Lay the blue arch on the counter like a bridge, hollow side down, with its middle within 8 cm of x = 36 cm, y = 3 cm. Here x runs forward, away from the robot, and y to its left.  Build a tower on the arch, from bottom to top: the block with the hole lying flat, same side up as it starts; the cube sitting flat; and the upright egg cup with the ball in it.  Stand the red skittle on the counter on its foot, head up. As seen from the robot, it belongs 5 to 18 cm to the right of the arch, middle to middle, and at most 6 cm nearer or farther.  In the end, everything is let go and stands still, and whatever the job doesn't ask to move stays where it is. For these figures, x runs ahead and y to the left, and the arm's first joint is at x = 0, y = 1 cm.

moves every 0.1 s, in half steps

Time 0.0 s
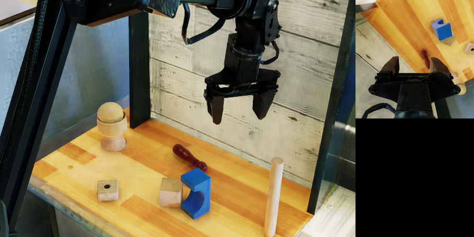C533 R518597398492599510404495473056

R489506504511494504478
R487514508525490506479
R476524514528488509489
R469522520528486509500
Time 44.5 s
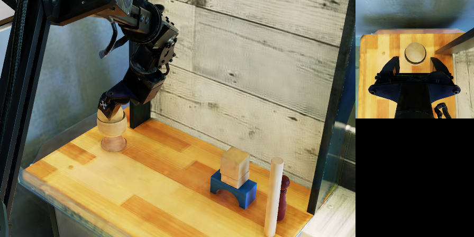C533 R478608422461587531564501577055

R493500505
R493498505
R493498505
R495498505
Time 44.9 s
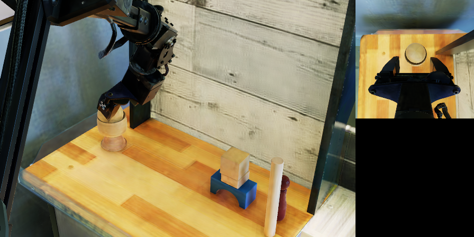C533 R477608422461587532563500577055

R497498505
R496498503
hold
hold
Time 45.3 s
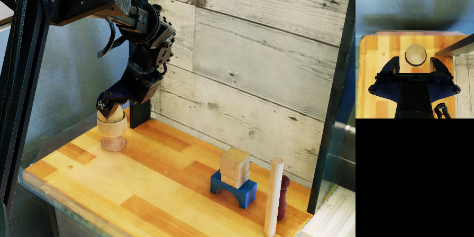C533 R477608423461586532563500578055

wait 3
R496514503
R491524508
R493520505
R490520504
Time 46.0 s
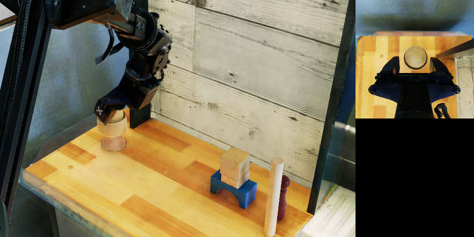C533 R476611424461586532563500578055

R493520505
R492520503
R494518503
R494512501
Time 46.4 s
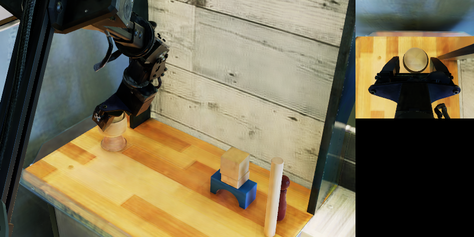C533 R474614424461586532563500578055

R496510503
R496510503
R496514503
R496510503
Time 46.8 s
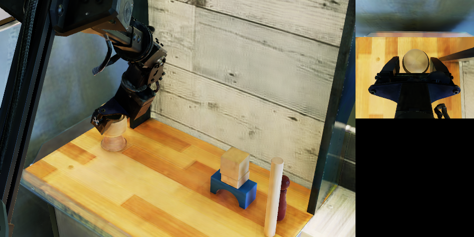C533 R474616425461586532563500578055

R498506500
R500504500
R500502502500500500460
R500502502500500500460
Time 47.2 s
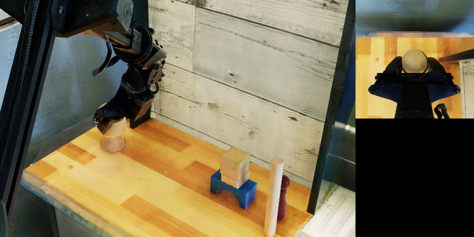C533 R473617425461586532563499578046

R500500500500500500460
R500502498498500500460
R498502498498500500460
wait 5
R512476490
R523448482498502498490
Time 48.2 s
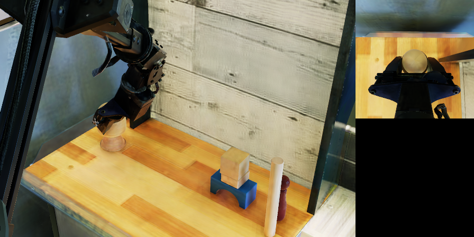C533 R473616425460586531562500578046

R547436467
R566426458
R575438454
R582450455504504497490
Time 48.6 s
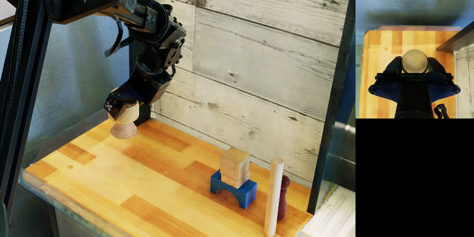C533 R481606419459586531562501579046

R572462457
R570466457
R571466455
R570468457
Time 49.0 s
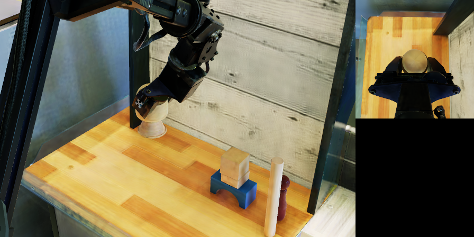C533 R492600412459586531561501579046

R572468459504504497490
R574466461503504495490
R577464462505504495490
R578476456502504498490
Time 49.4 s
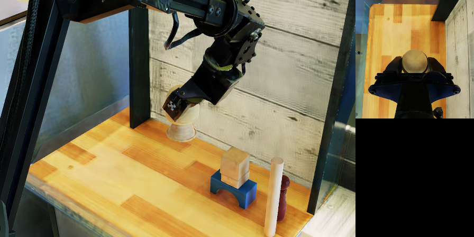C533 R503597404459586530561501579046

R579488450
R566492458500504498490
R560496461
R555494464
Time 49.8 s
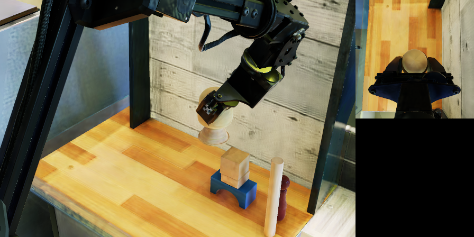C533 R514594398460586531561500579046

R547494469
R533496478
R518508485
R510516486498500500490
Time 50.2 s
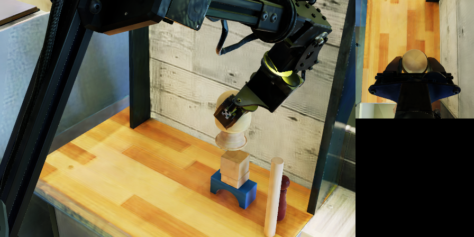C533 R518594395460586532562499579046

R508520486
R508518486
R508516486
R508512488
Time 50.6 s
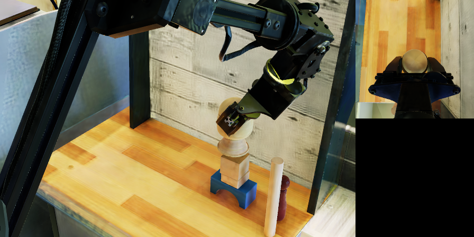C533 R519597395460586532561499579046

R505512493498502502490
R505514495
R505512495500502502490
R505506495
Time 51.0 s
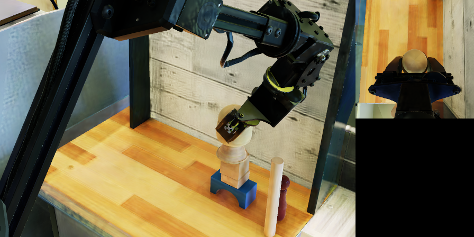C533 R519599395459586530561501579046

R505504495
R507502495
R507504495
R507504495
R505502495
R505502495
R505502495
R504500497
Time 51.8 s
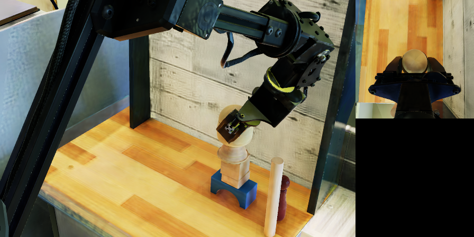C533 R519599394459586531561500579046

hold
hold
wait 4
R500500500500500500514
R498500500500500500510
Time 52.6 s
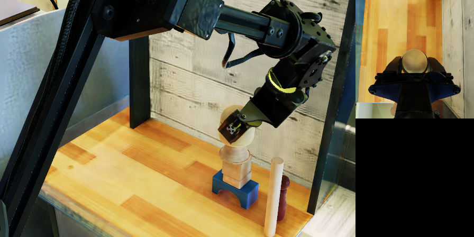C533 R520599394460586531562500579050

R500500500500500500508
hold
R496500501
R496498503
hold
R502480502501498496500
R509460507503496493500
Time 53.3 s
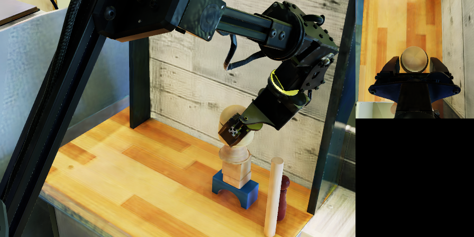C533 R520599394460586531562501578055

R514444500503498495500
R516442489
R520420488
R524410486501504496500
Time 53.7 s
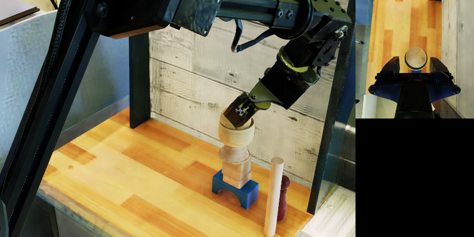C533 R522589392458586530560502580055

R520426488503504495500
R515446491
R507470495
R506484497
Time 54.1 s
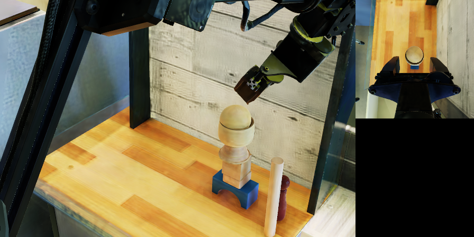C533 R524581391459586531560499580055

R502490498
R502490498
R504490499
R504490499
R502492500
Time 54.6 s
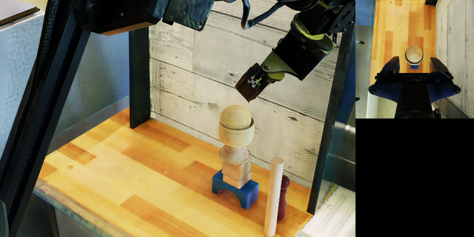C533 R524580391460586532561499579055

R500494500
hold
hold
hold
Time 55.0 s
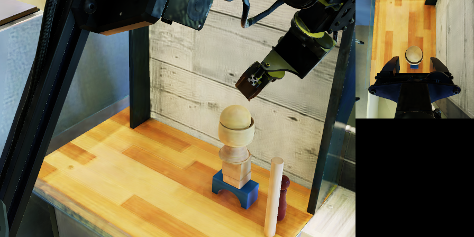C533 R524580391460586532561499579055

hold
hold
hold
hold
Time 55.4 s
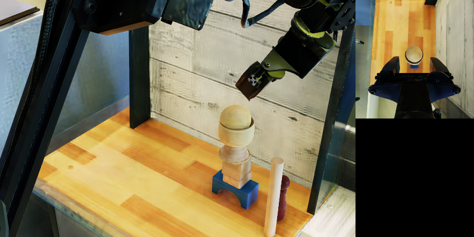C533 R524580391460586532561499579055

hold
hold
hold
hold
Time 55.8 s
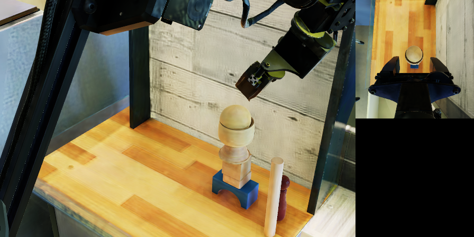C533 R524580391460586532561499579055

hold
hold
hold
hold
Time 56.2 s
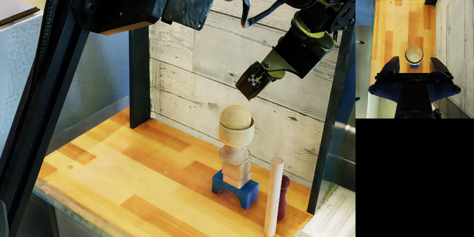C533 R524580391460586532561499579055

done
